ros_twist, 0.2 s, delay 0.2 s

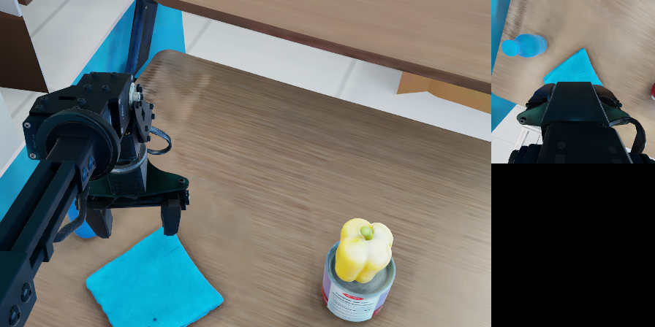R 251 108 95, -1 0 -100, 50 -87 0, 49. Camera 7 -127 572, 57 29 -77, 45 -89 0

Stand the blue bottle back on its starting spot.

twist: {linear: {x: 0.028, y: 0.138, z: 0.041}, angular: {x: 0.00, y: -0.03, z: 0.61}}
gripper: {position: 0.050}
